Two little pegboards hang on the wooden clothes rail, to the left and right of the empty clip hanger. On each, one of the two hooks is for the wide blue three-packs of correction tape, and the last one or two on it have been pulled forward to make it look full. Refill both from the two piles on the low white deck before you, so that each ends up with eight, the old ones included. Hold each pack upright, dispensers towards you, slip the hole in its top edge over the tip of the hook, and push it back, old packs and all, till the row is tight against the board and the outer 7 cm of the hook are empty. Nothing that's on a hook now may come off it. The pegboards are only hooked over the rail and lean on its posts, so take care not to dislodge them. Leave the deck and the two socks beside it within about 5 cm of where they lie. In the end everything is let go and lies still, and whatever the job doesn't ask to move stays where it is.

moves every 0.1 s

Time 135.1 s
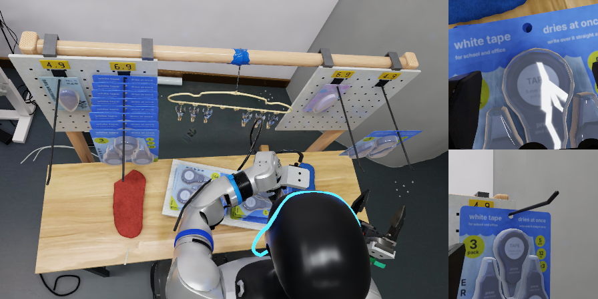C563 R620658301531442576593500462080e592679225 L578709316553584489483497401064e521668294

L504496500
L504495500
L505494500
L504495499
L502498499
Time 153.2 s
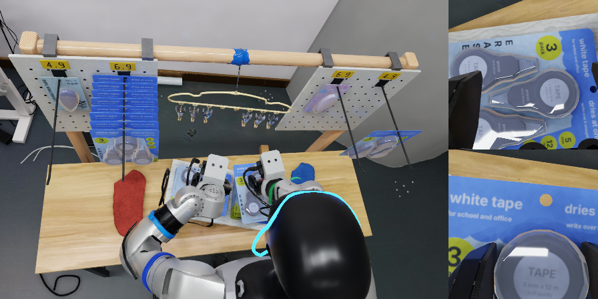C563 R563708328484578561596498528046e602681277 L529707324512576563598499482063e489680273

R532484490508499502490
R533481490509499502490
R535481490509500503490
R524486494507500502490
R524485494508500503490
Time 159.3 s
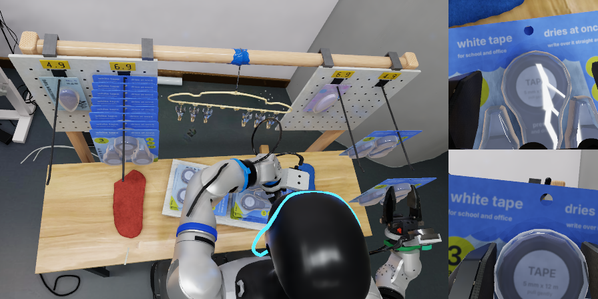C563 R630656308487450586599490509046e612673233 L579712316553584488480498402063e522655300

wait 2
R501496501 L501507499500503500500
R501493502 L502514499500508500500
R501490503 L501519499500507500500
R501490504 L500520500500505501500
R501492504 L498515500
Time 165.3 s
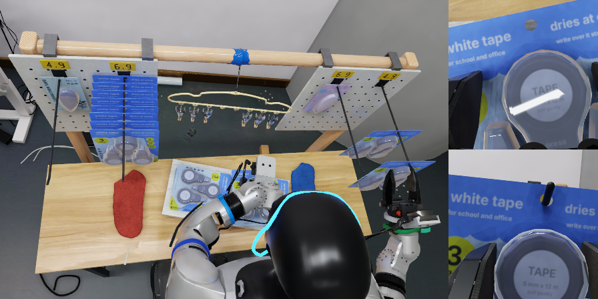C563 R630654318487449585599490509046e615674241 L561719327504585553600501491063e519679286

R498502528501500500490 L501486501500506499500
R498502531 L501479502501510499500
R498503534500500501490 L496476510502509497500
R498503534 L492476516504507495500
R498503526 L481477520506503495500
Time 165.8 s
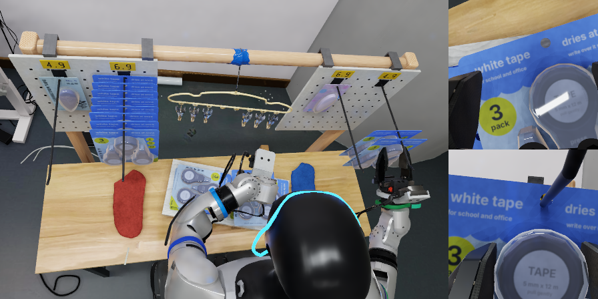C563 R629654330488447584599491509046e616677252 L559714329509584554598502481063e515677288

R498503516 L475477519507501495500
R498503509 L480480514506500495500
R498501505500499499519 L476488505505500495500
R498500503501499499519 L471494498504499496500
R498500502501499500514 L473494497504499497500e476508485
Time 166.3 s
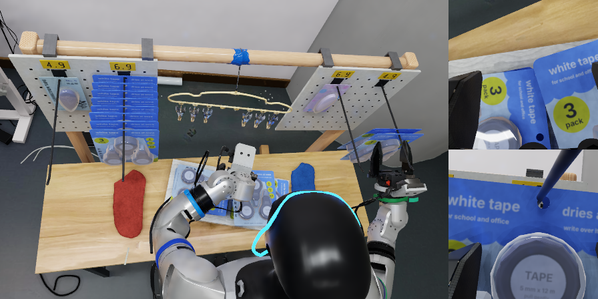C563 R629654334488448584599491508062e616677256 L545710332511580559598501481063e503678286

R498501496 L474492494505499497500e477507483
R499503490 L470493493505499497500
R499503489 L470493495505498498500
R491510487495500500500 L476494495505498498500
R481519486489500500500 L479498492504499498500
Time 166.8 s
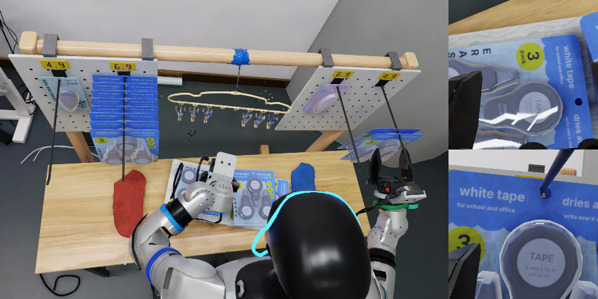C563 R628658330488451587599491508063e615677251 L533711326512579561598499481063e493680277

R480517490489499500500 L482498496503498499500
R477518491489499501500 L487496500503498499500
R475522489487500501500 L492496501503498498500
R474524487485500501500 L490498500503498499500
R472524489485499501500 L493496503503499499500
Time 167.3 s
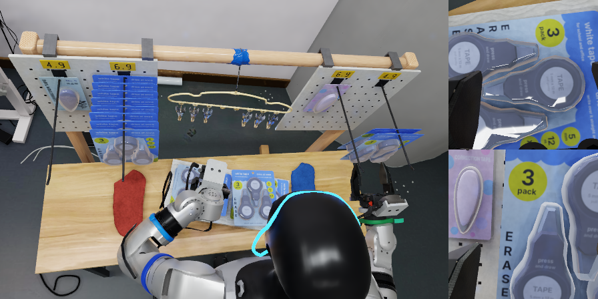C563 R619667324489470595599493510063e614674238 L529713323512578561598499482063e488680272

R471526490483500501500 L496495505503499500500
R473523492485500501500 L497495505
R472525494484500501500 L498495505
R471527496483500500500 L498495504
R475525496485500500500 L498495504
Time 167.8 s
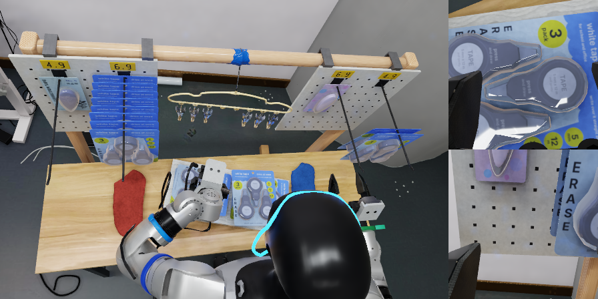C563 R609677321489491599599495510063e613671231 L528713323512578562598500482063e488680272

R473526499484499500500 L498496504
R472528501482500501500 L498497503
R474526501483499501500 L499498502
R474526503483499501500
R472528506481500501500e501512517
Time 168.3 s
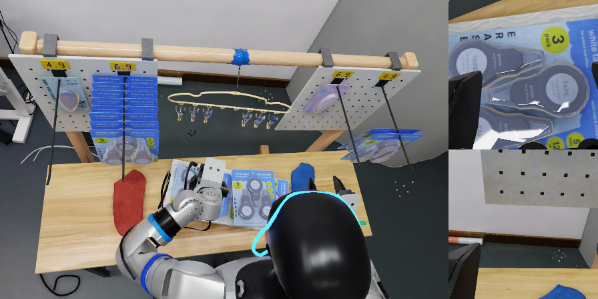C563 R597688322489517598599496512063e615671234 L528712324512577563598499483063e487680272

R476524505484500501500e500512516
R474527504482500501500
R472530505480499500500
R475524504483498500500
R474527502480498500500
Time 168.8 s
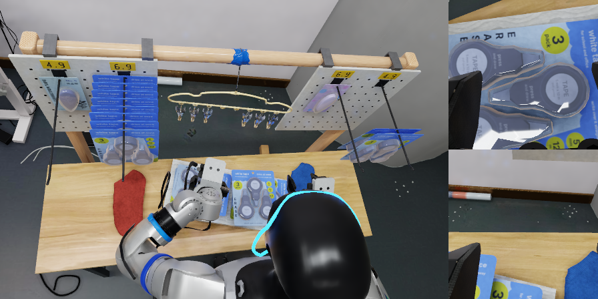C563 R588696326489537592599498513063e615676244 L528712324512577563598499483063e487680272

R470527503478499500500
R474521501483498500500
R474523499481497498500
R472524500479497497500
R473518501483497499500 Le503503498
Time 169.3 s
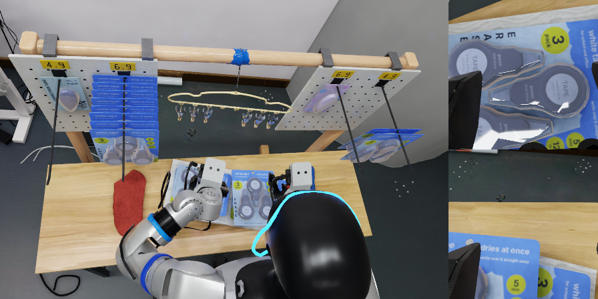C563 R577702329489558581599499514063e608683261 L528712324512577563598499483063e487680272

R477519496483497498500 Le503504498
R478517497485498498500
R473514499485497499500
R481512497488497499500
R483509496490497499500
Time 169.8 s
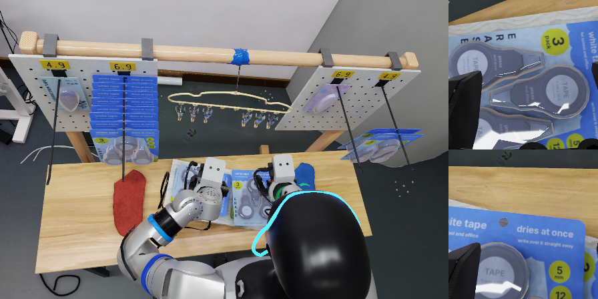C563 R569708329491574567599499515063e599685271 L528711324512576564598499483063e488680272

R485507497491498500500
R483505498492497500500e494497514
R485505498493497500500e497495513
R486504498494497500500
R484504498493498501500
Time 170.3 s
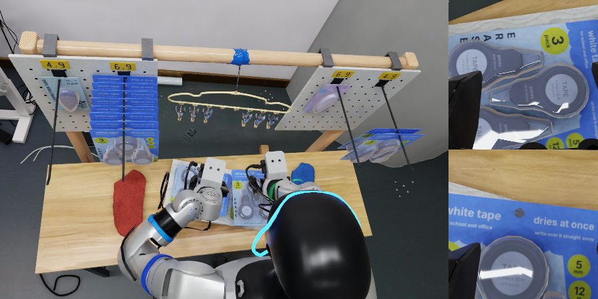C563 R566711329493581558599498516063e596684275 L528711324512576563598499483063e488681271

R484503499493498501500
R486502498495497501500
R490501498497497501500
R492499499499497501500
R491498499500497501500
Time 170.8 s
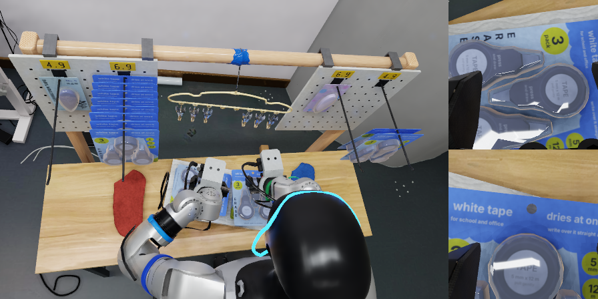C563 R564712328493585553599498516063e594684278 L528711324512576563598499483063e488681271

R491497500501497501500
R492497500
R494498500
R496498500
R498499500
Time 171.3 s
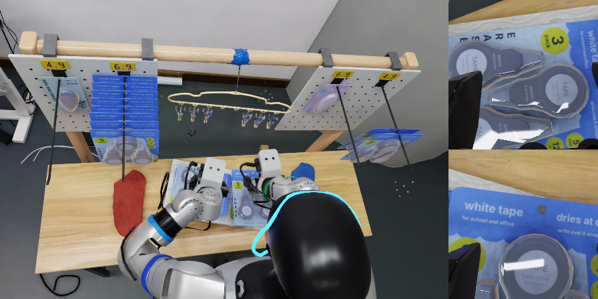C563 R562712328491584553598499518063e594684278 L528711324512576563598499483063e488681271

hold
hold
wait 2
R501507497500502500500
R501513495500504500500
R502518495500504500500
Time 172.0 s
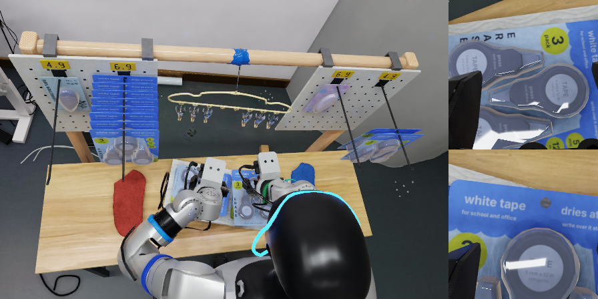C563 R562714327492584553599499516063e593685276 L528711324512576563598499483063e488681271

R501517498
R501513499
R501511499
R502507499499501499495
R502505499499501500495
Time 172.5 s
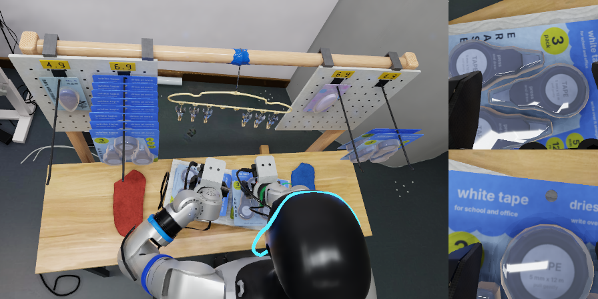C563 R561718327492584554599499515062e594686274 L528711324512576563598499483063e488681271

R502503499
R501503499
R502503499
R502503499
R502502499499501499469
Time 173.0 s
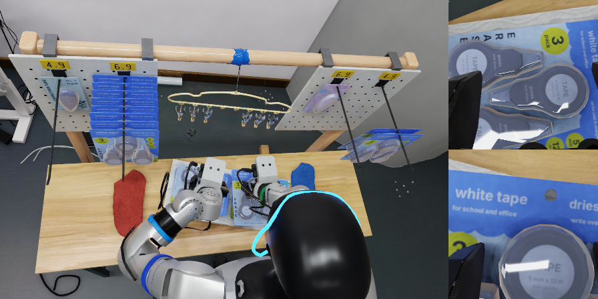C563 R561719327492584554599500515059e594685274 L528711324512576563598499483063e488681271

R501501499499501499469
R500501499499500500482
R501501499500500500483
R501501499500500500483
hold
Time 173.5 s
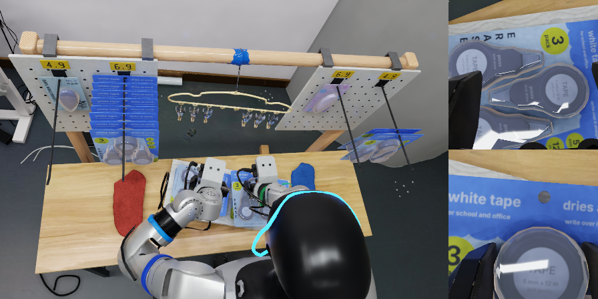C563 R562719327493584553599500514046e594686274 L528711324512576563598499483063e488681271

hold
R500498499
R500494499502500500490
R500485500507500500490
R498477502512499501490
R497479504510499501490
R498487504506500501490
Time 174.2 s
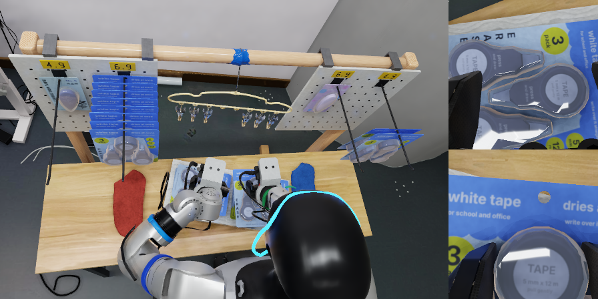C563 R562714326492580560599498515046e595686272 L528711324512576563598499483063e488681271

R498494503
R497495502
R498496502
R498496503
R498497502
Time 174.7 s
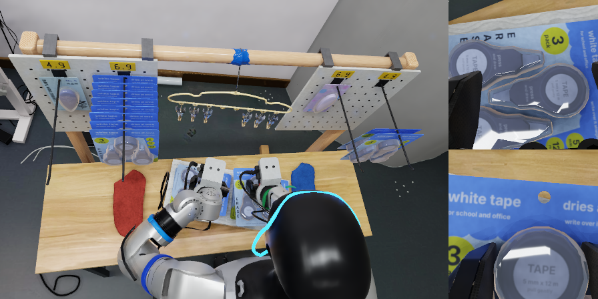C563 R562714326493579561599498515046e595686272 L528711324512576563598499483063e488681271

R499498502
R499498501
R499498501
hold
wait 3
R508493496504501500490
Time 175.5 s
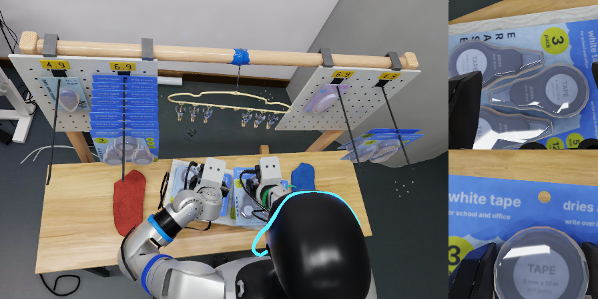C563 R562713327493578562599498514046e595686272 L528711324512576563598499483063e488681271

R515485491509501501490
R525480487512501502490
R530477488515501504490
R534476489516502504490
R535476493516502504490
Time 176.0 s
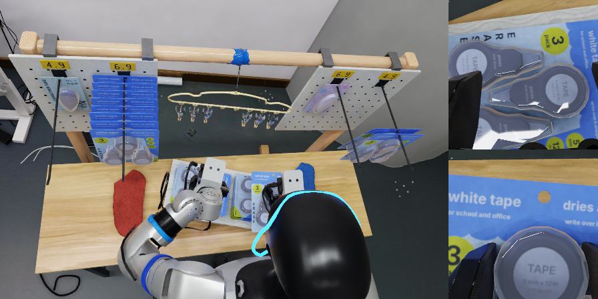C563 R574706321491567574599501512046e607684258 L528711324512576563598499483063e488681271

R535477496516502504490
R538478498516503504490
R527484500511503502490
R528485500512503502490 L508499500499502500500
R533488497512503502490 L515497500499505501500
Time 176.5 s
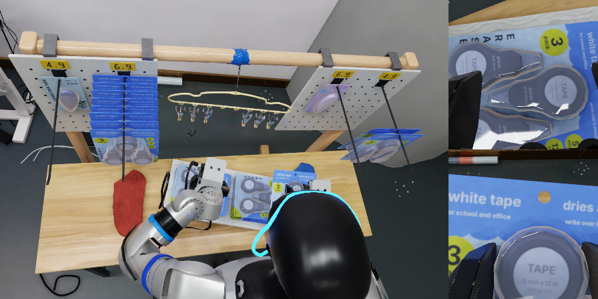C563 R585700320488553584599506510046e614677245 L528711324512576564598500483063e489681272

R544489493514504501490 L521497499498508502500
R531489498511503500490 L514499497498506502500
R530488497512502500490e501484479 L522499497497509503500
R531489492513501500490e497485478 L532497497497512504500
R537490489514501499490 L539497497497514504500
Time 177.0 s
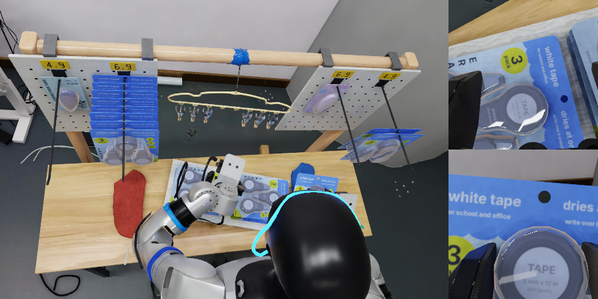C563 R599697317490539592599509507046e615669232 L538709325517577561596502471063e495680278

R532485490516500498490 L537500496497514505500
R529483489516499497490 L539501496497515506500
R526485488515499497490 L537501496497515506500
R522484488515499496490 L538502495497515506500
R521482488516499496490 L537503495498516507500
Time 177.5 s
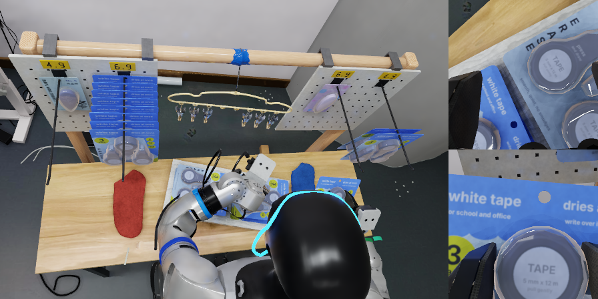C563 R610689314488512599599508511046e610669226 L557708325524581554586508449063e508677288

R518484488513499495490 L534502495498514506500
R519482488514500495490 L533504495499515507500
R518479488516500495490 L534504495500516508500
R515483490513501496490 L528503495500514506500
R517480490514502496490 L525504495500515506500
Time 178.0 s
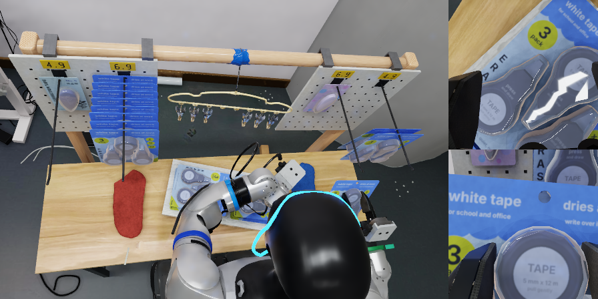C563 R615680311487490599599501513046e607672226 L572708323530584545571513431063e521670293

R519476490517502495490 L526504494500517506500
R524469488520503496490 L530502493500521506500
R526467487521504496490 L526504492499522506500
R527467487519504497490 L519505495499521505500
R528469487517504498490 L516504495499522504500
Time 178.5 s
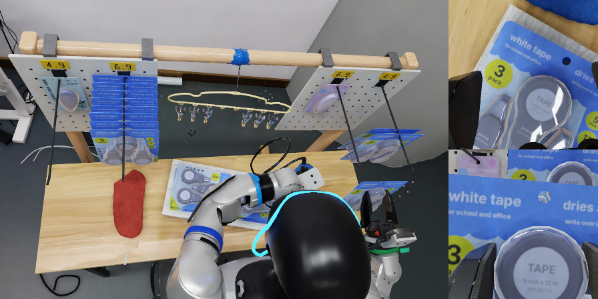C563 R623667308488460591599495511046e607675230 L584709319537587533545514412063e530661296

R526472490513503498490 L512504498498522503500
R524475492511502499490 L509503499498522502500
R518481497507500499490 L505503500497521501500
R514486500504500499490 L502503500497521500500
R509493503 L497504501496522499500
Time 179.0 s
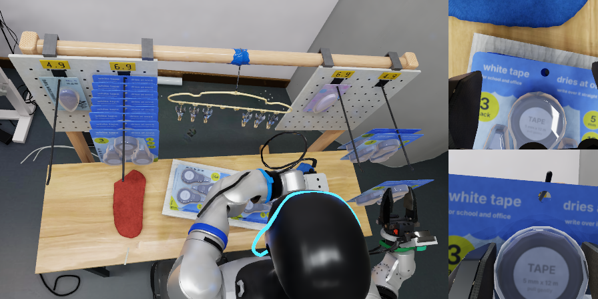C563 R630658307488447584599494510046e610676234 L588711317545589513513508401063e532655297

R506498504 L493504503496521499500
R505500504 L489506504496521498500
R504501503 L489506503496520497500
R503502502497501498490 L491504504498514497500
R503502500497501498490 L492503503499510498500
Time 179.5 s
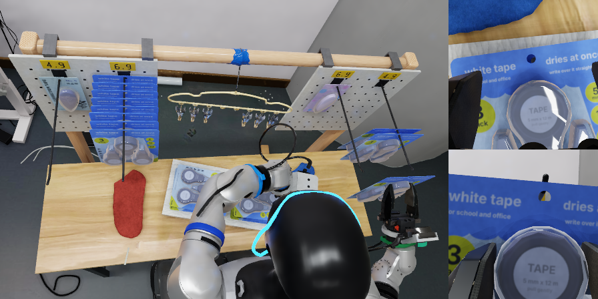C563 R630657309488446583599494510046e611676236 L585714316549587493486500401063e529655298

R503502499 L492503503499507498500
R503502499 L491503504499507498500
R503501499 L492502504499506498500
R503501499 L492502504500506498500
R502501499 L492502504500505497500
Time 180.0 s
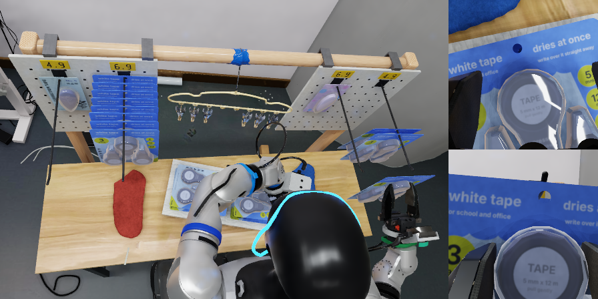C563 R630657309488448584599493510046e611676235 L582716314551585485476497403063e526656298

L494501504500503498500
L497500505
L499499505
L499498506
L500498504
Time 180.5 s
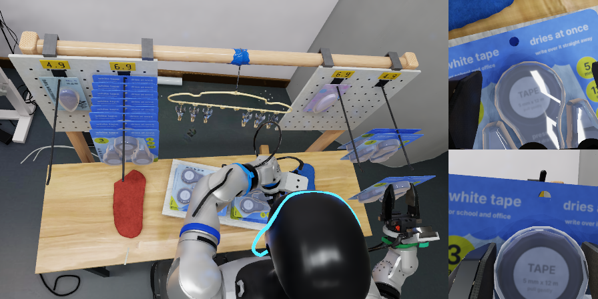C563 R631657309488448585599493510046e611676235 L581717315552584483473497404063e525657299

L499498504
L500498504
L500498503
L500499502
hold
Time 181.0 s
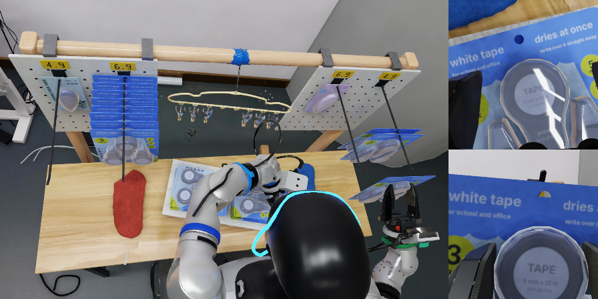C563 R631657309488448585599493510046e611675235 L580716315552584483473498404063e525657298

hold
R500495500 L499506502500497500500
R500492500 L498513503500493500500
R499488501 L498517503500493500500
R498487502 L499518501500495500500
R499489502 L500514500
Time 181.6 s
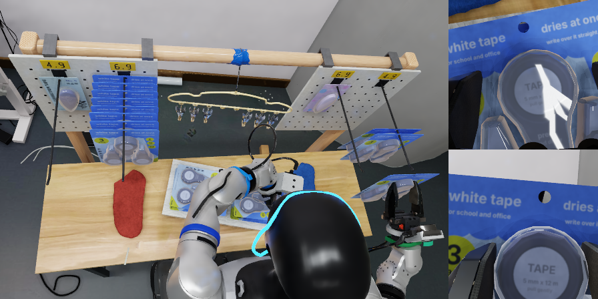C563 R631655310488449585599492509046e612674234 L580721316553584486479497402063e525660297

R499493502 L500511500
R500496503 L500506500500500500495
R500498503 L500504499500500500495
R499498504 L499502498500500500466
R499499504 L499502497499500500469
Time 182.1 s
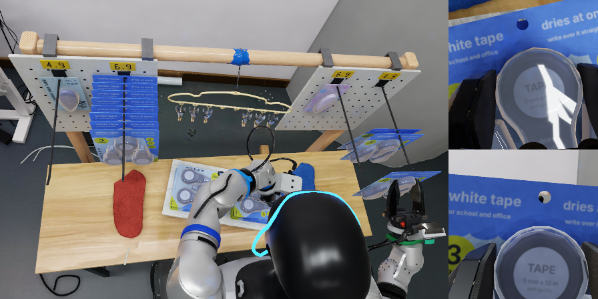C563 R631653311488449585599492509046e613673235 L580723317553584488480499402047e526662296

R499500505 L500502497499500501482
R498500506 L499502498499500501482
R499501507 L499499499499500501482
R499502507 L500496498
R499503507 L499492501500496500490
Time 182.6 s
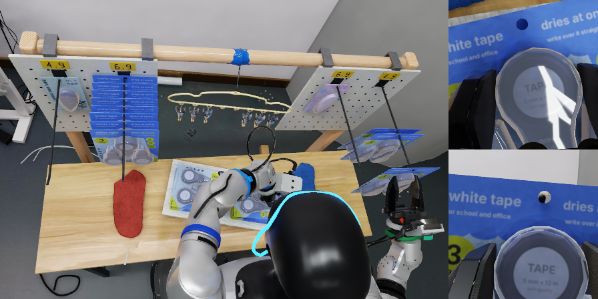C563 R631653313488448585599492509046e613674236 L580723317553584488480498402047e526661297

R499504506 L499488503500492500490
R499502504 L499488506500484499490
R499501502 L501491506499480499490
R498500501 L501494506499478498490
R498500501 L499496507499478498490
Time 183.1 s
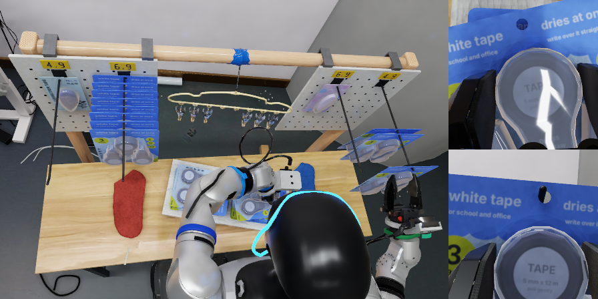C563 R631654314488449585599492509046e613675237 L578721320553585502505500400047e521660298

L498496507499478498490
L498496507499477498490
L497495507499477498490
L496495508499477499490
L496495508499477499490
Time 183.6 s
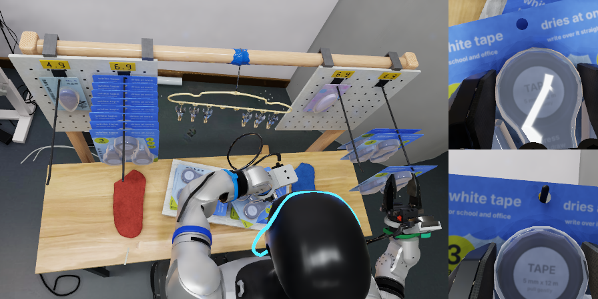C563 R630654314488449585599492510046e613675237 L574721323548585521539500408047e518664297

L496495507499477498490
L497495505499478497490
L497494505499478498490
L495494507500478498490
L495494506500478498490
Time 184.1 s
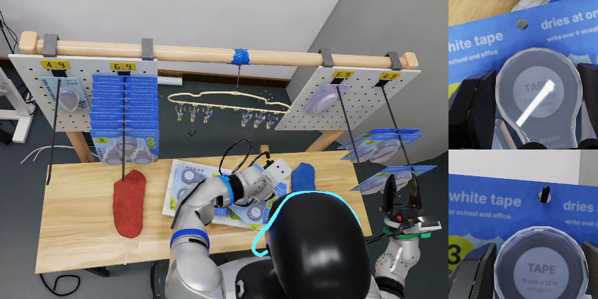C563 R630654314488449585599492510046e613675237 L570721326537585536568501427047e517669294

L495495504499478497490
L497493505500478497490
L496494505500478497490
L496493505500478497490
L495496504500479497490
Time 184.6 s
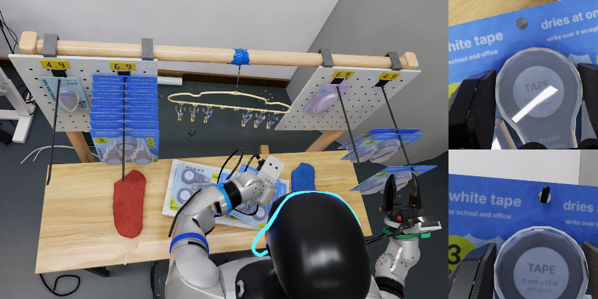C563 R630654314488449585599492510046e613675237 L566721328524585546587502451047e517674291

L497498502500482497490
L499499501501485497490
L499499501501487497490
L498500502501487498490
L500500502501492498490
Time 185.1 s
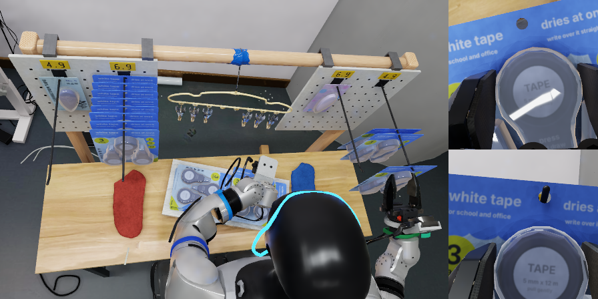C563 R630654314488449585599492510046e613675237 L563723328513585551596501473047e518677288

L502501501501496498490
L503500501
L503500500
L502500499
L502500498
